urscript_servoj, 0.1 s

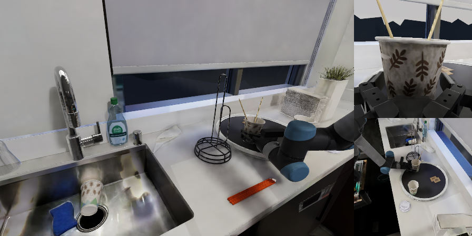R joints -198 -62 121 -58 87 180, 664 -60 79, 97 -26 0, -26 -97 -1, 85. Camera 129 555 457, 84 -35 -41, -37 -93 3
servoj([-3.4526, -1.0868, 2.1060, -1.0201, 1.5202, 3.1482])
rq_move(1)

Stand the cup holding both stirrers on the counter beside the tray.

servoj([-3.4527, -1.0790, 2.0941, -1.0150, 1.5220, 3.1473])
